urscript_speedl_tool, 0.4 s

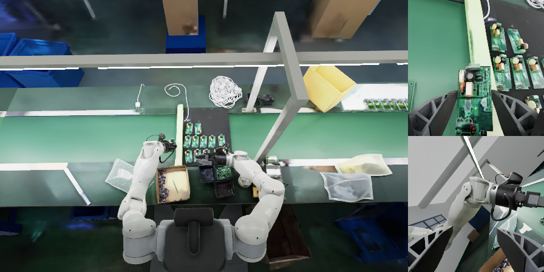R -41 1137 416, -97 -22 -5, -20 73 66, 59. L -219 1261 563, 30 81 50, 95 -29 -10, 45. Camera 1336, -1 89 45, 100 1 0

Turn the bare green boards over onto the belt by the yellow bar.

speedl(in_tool([-0.001, -0.001, 0.001, 0.00, 0.00, 0.00]), a=5) # right
rq_move(62) # right
speedl(in_tool([-0.004, -0.101, 0.028, 0.73, -0.13, 0.07]), a=5) # left
rq_move(148) # left
